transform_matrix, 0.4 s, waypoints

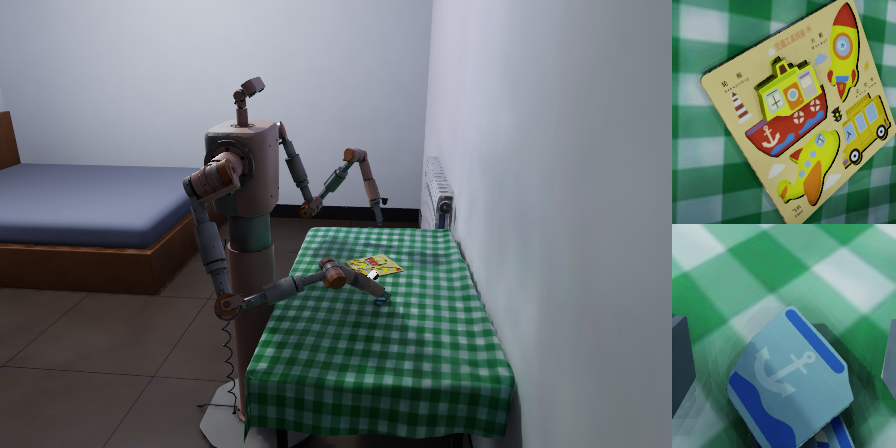R 509 -197 36, 58 56 -60, 71 -71 2, 60. L 492 225 155, 30 -49 -82, -1 -86 51, 78. Camera 513 -1776 863, -10 93 -34, 99 10 0
right matrix: 0.408 0.709 0.575 0.509 0.438 -0.705 0.558 -0.197 0.801 0.024 -0.598 0.036; gripper: 0.060
left matrix: 0.955 -0.007 0.295 0.492 0.146 -0.859 -0.491 0.225 0.257 0.512 -0.820 0.155; gripper: 0.078

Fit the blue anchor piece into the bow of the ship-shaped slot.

right matrix: 0.417 0.702 0.577 0.508 0.434 -0.712 0.553 -0.198 0.799 0.020 -0.601 0.030
left matrix: 0.955 -0.004 0.297 0.492 0.150 -0.858 -0.492 0.225 0.257 0.514 -0.819 0.155
